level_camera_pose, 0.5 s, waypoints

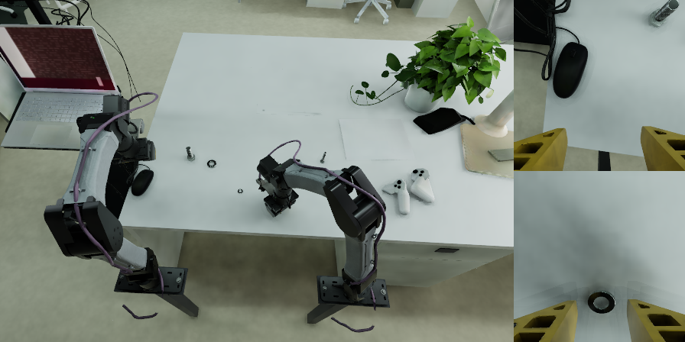R 88 914 443, -1 100 2, 79 0 62, 33. L -354 711 519, -4 94 33, 99 0 12, 50. Camera 935, 1 83 55, 100 -1 0
R522728361499600502579500562033 L411678380496594533599500512050

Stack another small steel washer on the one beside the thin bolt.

R522732360501600498579500562033 L411678380496594533599500511051
